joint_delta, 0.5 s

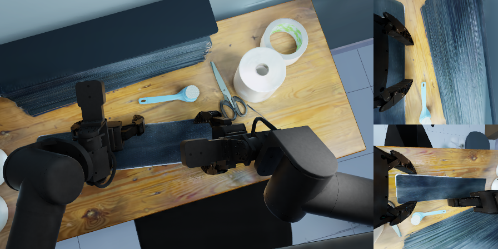R joints 0 -27 57 -122 39 61 42, 263 -5 16, 25 37 -90, 96 -17 20, 86. L joints -1 31 -22 -109 60 62 38, 373 181 -3, 42 -9 -90, -20 -98 1, 105. Camera 178 52 875, 15 -4 -99, -28 -96 0

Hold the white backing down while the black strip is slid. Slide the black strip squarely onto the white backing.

R501500500500500500499499 L501502501499500498500500
